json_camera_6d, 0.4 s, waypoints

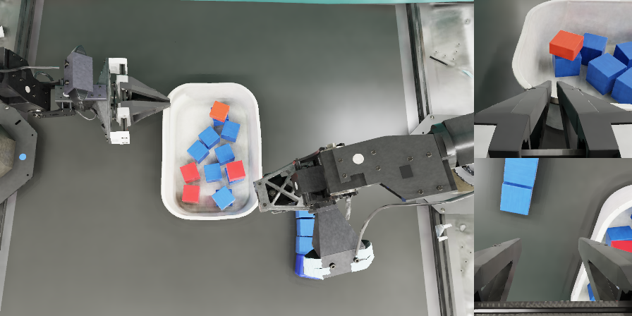R 99 53 560, -4 20 98, -97 21 -8, 42. L -142 -106 632, 96 -3 29, 10 97 -21, 0. Camera 677, 4 -21 -98
{"right": {"position": [0.099, 0.053, 0.560], "rotation": [0.225, 0.956, -0.186, -0.974, 0.214, -0.080], "gripper": 0.042}, "left": {"position": [-0.142, -0.106, 0.632], "rotation": [0.274, -0.229, -0.934, 0.098, 0.973, -0.210], "gripper": 0.000}}

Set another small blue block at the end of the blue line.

{"right": {"position": [-0.020, 0.060, 0.555], "rotation": [0.611, 0.779, -0.143, -0.791, 0.593, -0.150], "gripper": 0.043}, "left": {"position": [-0.142, -0.102, 0.637], "rotation": [0.293, -0.230, -0.928, 0.089, 0.973, -0.213], "gripper": 0.000}}
